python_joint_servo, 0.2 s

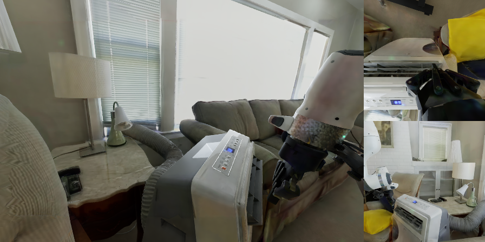R joints 53 23 -18 -147 -40 182 66, 360 299 218, 21 5 -98, -23 97 0, 0. Camera 343 688 494, 63 -74 -26, -76 -65 3
arm.servo_j([0.932, 0.406, -0.313, -2.566, -0.698, 3.181, 1.148])
arm.gripper.move(0.000)

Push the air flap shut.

arm.servo_j([1.075, 0.582, -0.433, -2.531, -0.684, 3.317, 1.220])
